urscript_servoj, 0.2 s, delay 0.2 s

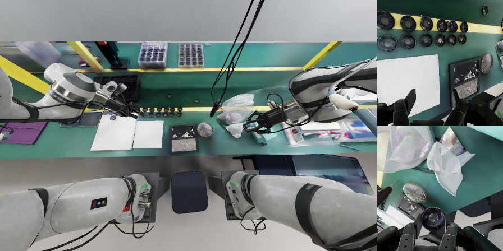R joints -2 -12 -27 -156 29 117 0, 298 -336 165, -9 62 -78, -76 -54 -35, 42. L joints 7 -4 7 -148 -38 124 44, 388 289 160, -7 -55 -83, -3 -83 55, 65. Camera 72 5 718, 41 -2 -91, -2 -100 1
servoj([-0.0345, -0.2101, -0.4785, -2.7273, 0.4996, 2.0477, -0.0036]) # right
rq_move(135) # right
servoj([0.1288, -0.0650, 0.1183, -2.5819, -0.6554, 2.1690, 0.7620]) # left
rq_move(69) # left

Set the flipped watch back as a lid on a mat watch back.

servoj([0.1067, -0.2361, -0.3900, -2.8900, 0.8565, 2.1134, 0.0864]) # right
rq_move(183) # right
servoj([0.1804, 0.0329, 0.1801, -2.5299, -0.7780, 1.9598, 0.9607]) # left
rq_move(68) # left
